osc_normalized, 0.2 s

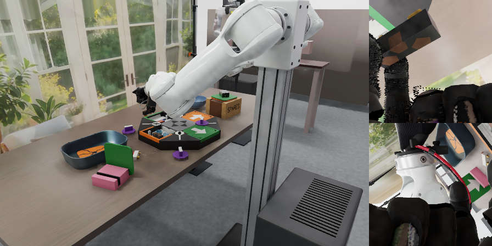R 387 -76 221, 34 46 -82, -5 -86 -50, 30, tips -10 -135 194, 2 -160 189, 0 -131 118, 8 -123 102, 20 -127 101. L 567 37 103, -3 -28 -96, 100 -9 0, 15, tips -23 148 187, -9 158 178, -19 132 96, -3 134 89, 8 132 78. Camera -325 938 550, 56 -73 -38, -79 -61 0

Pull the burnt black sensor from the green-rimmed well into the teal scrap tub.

[0.056, 0.022, -0.055, 0.024, 0.077, -0.129, 0.26, 0.000, 0.000, 0.000, 0.000, 0.000, 0.000, 0.000, 0.000, 0.000, 0.000, 0.000, 0.000, 0.000, 0.000, 0.000, 0.005, 0.192, 0.040, -0.009, -0.003, 0.016, 1.00, 0.000, 0.000, 0.000, 0.000, 0.000, 0.000, 0.000, 0.000, 0.000, 0.000, 0.000, 0.000, 0.000, 0.000, 0.000]
